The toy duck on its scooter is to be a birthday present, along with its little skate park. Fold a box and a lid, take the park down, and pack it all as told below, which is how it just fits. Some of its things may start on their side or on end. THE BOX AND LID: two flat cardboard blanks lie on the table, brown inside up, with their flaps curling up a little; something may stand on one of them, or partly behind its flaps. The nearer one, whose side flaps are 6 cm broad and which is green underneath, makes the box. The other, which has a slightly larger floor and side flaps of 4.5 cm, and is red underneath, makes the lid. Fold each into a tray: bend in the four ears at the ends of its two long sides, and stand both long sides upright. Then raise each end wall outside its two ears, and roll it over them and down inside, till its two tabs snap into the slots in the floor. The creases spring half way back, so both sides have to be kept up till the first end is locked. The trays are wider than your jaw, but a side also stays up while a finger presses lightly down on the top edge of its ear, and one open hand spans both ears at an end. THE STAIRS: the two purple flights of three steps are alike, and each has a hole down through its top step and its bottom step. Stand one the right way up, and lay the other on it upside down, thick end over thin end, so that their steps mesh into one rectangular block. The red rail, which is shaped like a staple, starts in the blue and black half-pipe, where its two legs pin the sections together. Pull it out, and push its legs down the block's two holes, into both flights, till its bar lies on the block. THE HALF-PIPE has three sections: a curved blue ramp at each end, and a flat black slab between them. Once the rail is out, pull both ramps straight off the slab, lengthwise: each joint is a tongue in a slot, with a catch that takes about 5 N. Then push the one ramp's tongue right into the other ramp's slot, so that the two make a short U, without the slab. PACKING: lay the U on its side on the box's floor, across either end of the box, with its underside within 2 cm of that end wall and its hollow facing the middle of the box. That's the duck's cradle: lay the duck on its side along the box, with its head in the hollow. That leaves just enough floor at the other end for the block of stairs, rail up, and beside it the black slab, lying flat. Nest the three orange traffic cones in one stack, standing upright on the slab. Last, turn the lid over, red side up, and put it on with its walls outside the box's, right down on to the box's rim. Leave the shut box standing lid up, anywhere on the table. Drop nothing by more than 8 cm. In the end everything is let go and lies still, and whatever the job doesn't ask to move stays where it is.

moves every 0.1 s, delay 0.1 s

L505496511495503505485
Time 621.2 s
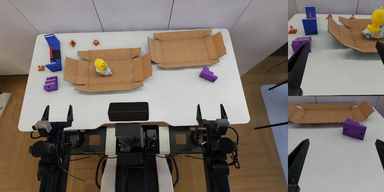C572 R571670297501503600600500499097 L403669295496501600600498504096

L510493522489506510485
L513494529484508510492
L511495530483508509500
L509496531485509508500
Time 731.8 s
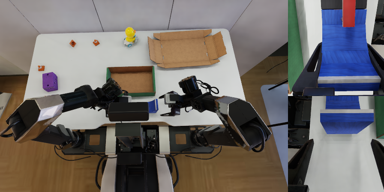C572 R517690300423564497496499600084 L468692297533594501506498400054

L503503502
L503500502
L503497502
L503497502
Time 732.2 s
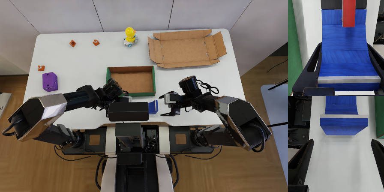C572 R517690300423564497496499600084 L468694297533595500505498400054

L503497502
L503497501
L503497501
L502498501
L501498501
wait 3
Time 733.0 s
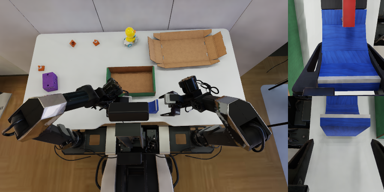C572 R517690300423564497496499600084 L468694298534594500505498400054

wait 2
L500506500501501500490
L500511500
L498514499
L498514499
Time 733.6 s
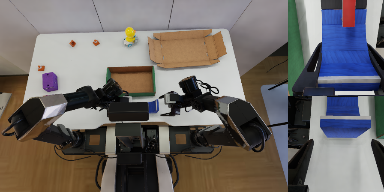C572 R517690300423564497496499600084 L469695298535594501504500400054

L498512499500500501490
L498509499
L498509499
L499510499
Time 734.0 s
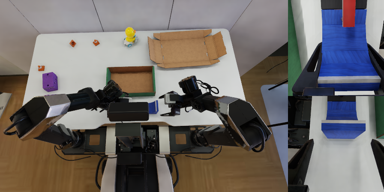C572 R517690300423564497496499600084 L468698298536593502504500400054

L498511499
L497509499
L497506498
L498504498
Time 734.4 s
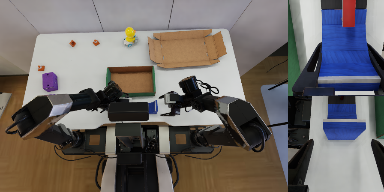C572 R517690300423564497496499600084 L469700298536593502504501400054

L498504499
L497504499
L497504499
L498503499
L498502499
L498502499
L499502499
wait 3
R494506500500499500500
R487513500
R485517498
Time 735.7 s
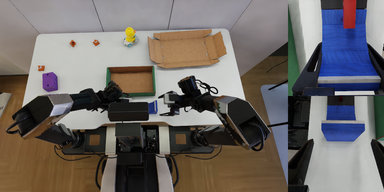C572 R515691301423563498496499600084 L468700298536593502504500400054

R487515497500498499500
R489511498
R494507499
R495506498
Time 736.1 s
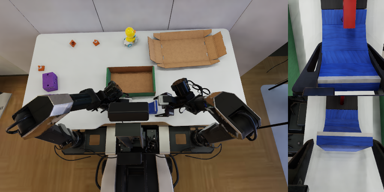C572 R511696300423564497495499600084 L468700298536593502504500400054

R495506499
R495506499
R495506499
R495506499500499499500
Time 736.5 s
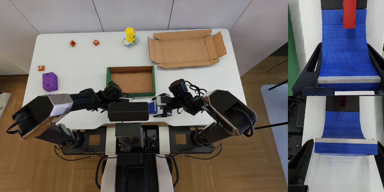C572 R508698300423564497494499600084 L468700298536593502504500400054

R495507499
R497504500
R499502500499500500460
R500500500500500500460
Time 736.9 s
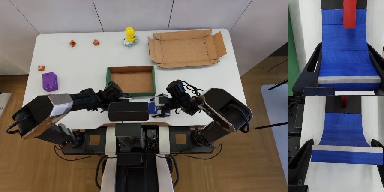C572 R507699300424564496493499600077 L468700298536593502504500400054

R500500500500500500460
R500500500500500500460
R500500500500500500460
R500500500500500500460
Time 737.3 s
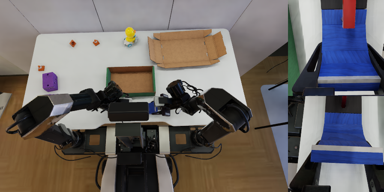C572 R507700300424564496493499600054 L468700298536593502504500400054

hold
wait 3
L499500500500500500524
L499500500500500500524
L500500500500500500520
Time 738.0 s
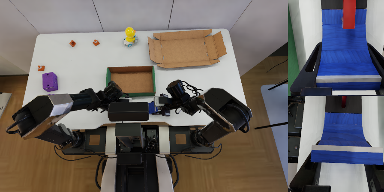C572 R507700300424564496493499600054 L468701298535594502504500400065

hold
hold
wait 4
L494479500
L489458499
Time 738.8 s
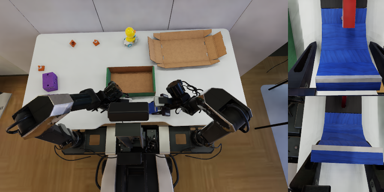C572 R507700300424564496493499600054 L468700298534594501504500400077

L509448502501499498500
L530450503502498498500
L544461501501499499460
L549470499500500500460
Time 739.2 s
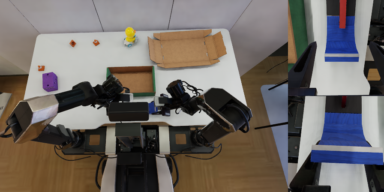C572 R507700300424564496493499600054 L472682298535594502506500400070

L532485500500500501474
L513496501500501501494
L500502500
hold
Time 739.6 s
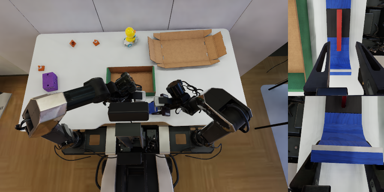C572 R507700300424564496493499600054 L483677298534594502506500400038

hold
hold
L500509502
L501518504
L502522502
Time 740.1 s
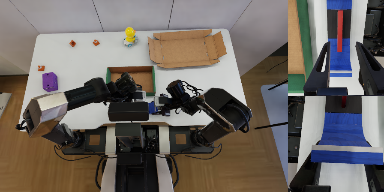C572 R507700300424564496493499600054 L483678299535594502506500400038

L503520501
L504515500
L502509499
L502508499
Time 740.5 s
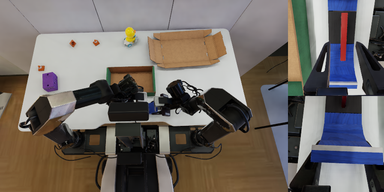C572 R507700300424564496493499600054 L484685300534594502506500400038

L502508499
L502509499
L502508499
L503508499
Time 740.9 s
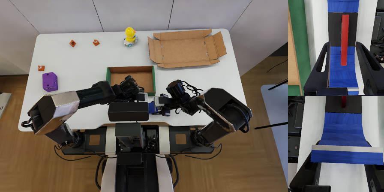C572 R507700300424564496493499600054 L485687300534594502506500400038

L503508499
L501505499499501500462
L500503499499501500462
L500501499500500500477
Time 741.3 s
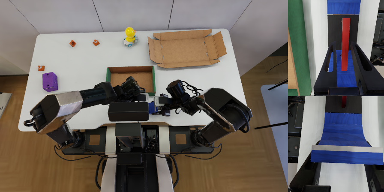C572 R507700300424564496493499600054 L486689300534594502506500400016

L500501499500500500492
L500501499500500500492
L500501499500500500492
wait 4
L500495499
L500489499
L500479500
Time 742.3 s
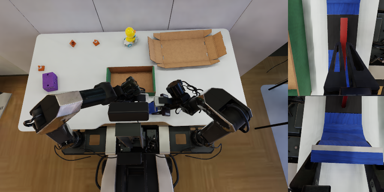C572 R507700300424564496493499600054 L486689300534594502506500400008

L500471500
L500479500
L501488501
L500495500
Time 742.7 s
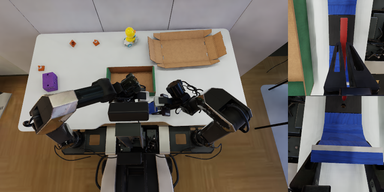C572 R507700300424564496493499600054 L486682300533594502506500400008

L500496500
L500496500
L500497500
L500497500
L500498500
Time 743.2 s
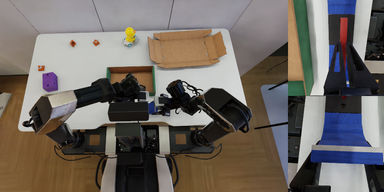C572 R507700300424564496493499600054 L486682299533594502506500400008

hold
hold
hold
L498477501500492500492
L497454502500484500492
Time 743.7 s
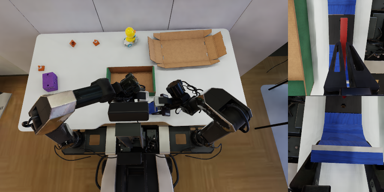C572 R507700300424564496493499600054 L485681299533595502509499400008

L488456507501484498492
L476472511502487497492
L465485513501486500492
L463491513500486500492
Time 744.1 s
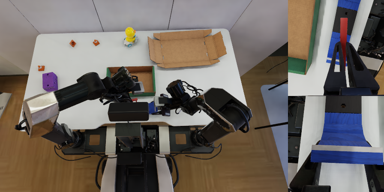C572 R507700300424564496493499600054 L479667302533594509529499404008

L463496513500486500492
L462499513500486500492
L475499508501491500492
L475499509501491500492
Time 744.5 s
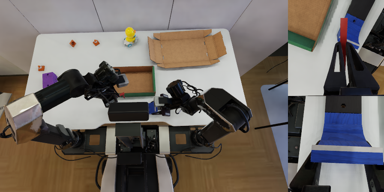C572 R507700300424564496493499600054 L465666306530594515546499411008

L470500511500489500492
L462501514500486500492
L474500509500491500492
L475500508500491500492
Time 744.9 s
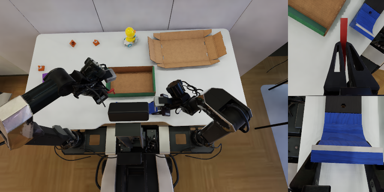C572 R507700300424564496493499600054 L454666310528594519558499419008

L470500510500489500492
L462500513500486500492
L475500508500491500492
L475501507500491500492
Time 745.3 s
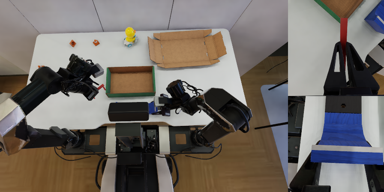C572 R507700300424564496493499600054 L443665314525594523569500428008

L470501509500489500492
L462501512500486500492
L475500508500491500492
L475501507500490500492
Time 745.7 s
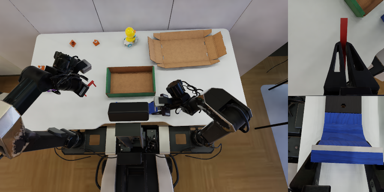C572 R507700300424564496493499600054 L431665317521594527579500439008

L470501510500488500492
L463501512499486500492
L476501508499491500492
L475501508499491500492
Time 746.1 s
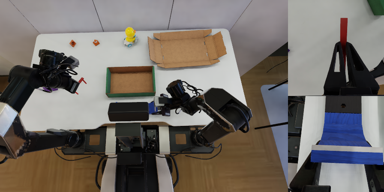C572 R507700300424564496493499600054 L420665320517594530587500451008

L470501511500489500492
L463502514500485500492
L476502509499491500492
L475502510499491500492
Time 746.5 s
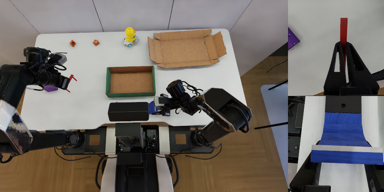C572 R507700300424564496493499600054 L409665323512594532593501464008

L470502512499489499492
L463502513499486499492
L475502509499491500492
L475503509499491500492
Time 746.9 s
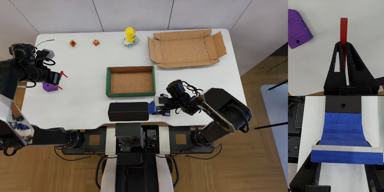C572 R507700300424564496493499600054 L398665327508594534598500478008

L470503511499489500492
L462503513499486500492
L475503509499491500492
L475504509499491500492
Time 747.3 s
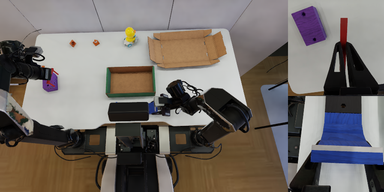C572 R507700300424564496493499600054 L387665330503594535600500492008

L469504511499489500492
L465505512499487500492
L474506509499490500492
L483512506499492500492
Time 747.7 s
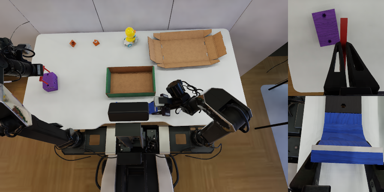C572 R507700300424564496493499600054 L376665333498594535600500506008

L488515504499493500492
L491517502499494499492
L493516501499495499492
L494513501499496500492
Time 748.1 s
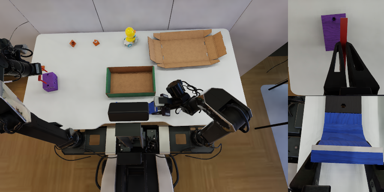C572 R507700300424564496493499600054 L372669335495594535599500515008

L495511500499496500492
L495510500499496500492
L495510500499497500492
L495510501499497500492
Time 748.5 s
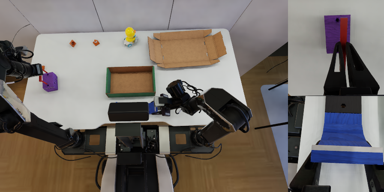C572 R507700300424564496493499600054 L371673335493594535598500519008

L496509500499497500492
L498507500
L498504500
L499503500
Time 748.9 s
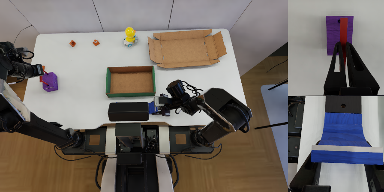C572 R507700300424564496493499600054 L370674336492594534598500522008

L499503500
L499503499
L499502500
hold
hold
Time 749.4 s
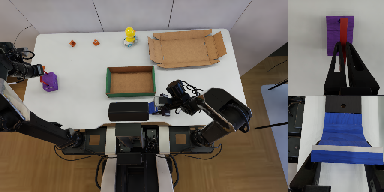C572 R507700300424564496493499600054 L370675336492594534597500522008

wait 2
L500501499
L499501499501502500492
L500504500
L500506500
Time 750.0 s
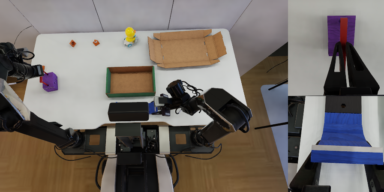C572 R507700300424564496493499600054 L369676335492594534598500522008

L501507500
L502507500
L501506499
L500505499
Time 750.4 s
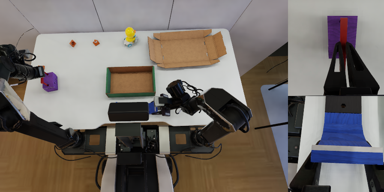C572 R507700300424564496493499600054 L369679335492594534598500522008

L500506499
L501509499
L501512499
L501513500
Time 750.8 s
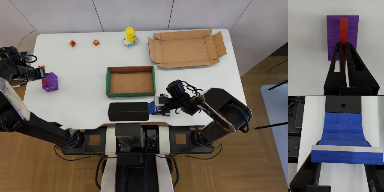C572 R507700300424564496493499600054 L369682335492594534598500522008

L501509500
L501508500
L501508500
L501509500
